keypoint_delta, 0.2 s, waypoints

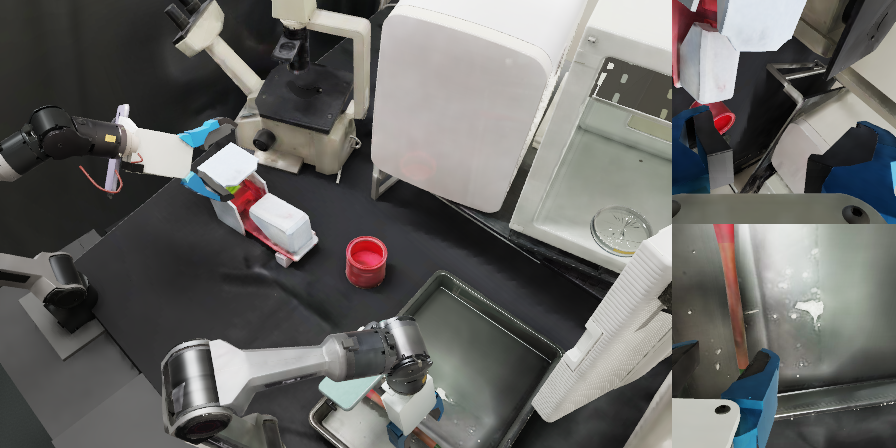R 134 1043 359, 16 98 8, 67 -17 72, 55. L -188 880 795, 72 58 38, 12 -64 76, 110. Camera 1124, 0 80 59, 100 0 0

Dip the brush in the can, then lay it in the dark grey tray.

R515524504479498500473510495 L500500500500497504499503497
